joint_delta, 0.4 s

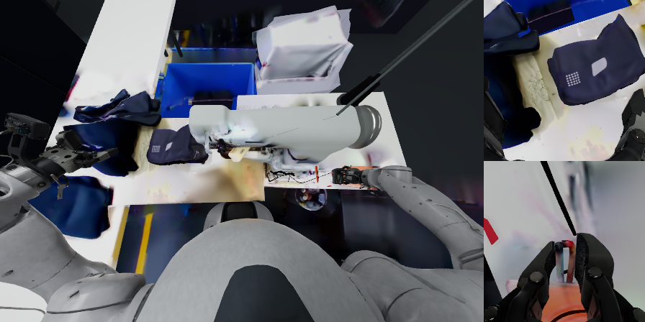R joints -156 -5 125 -84 -91 -39 -21, 280 -517 14, 22 30 -93, 97 -13 19, 20. L joints 101 -53 -145 -119 12 -31 -79, 360 457 326, 78 -29 -56, -35 -94 1, 121. Camera 190 22 746, 23 -4 -97, -3 -100 3

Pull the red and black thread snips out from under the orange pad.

R499502501517492497460480
